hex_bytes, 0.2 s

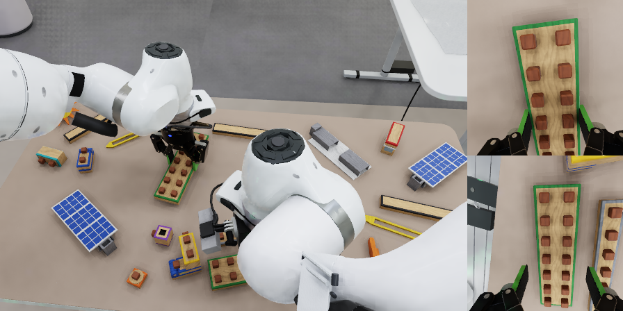R 58 679 296, 0 100 -1, -19 1 98, 81. L -130 711 559, -1 100 1, 96 1 -29, 64. Camera 738, 0 77 64, 100 0 0

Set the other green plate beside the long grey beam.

8008008008008008001587FC80376A800800800B8C
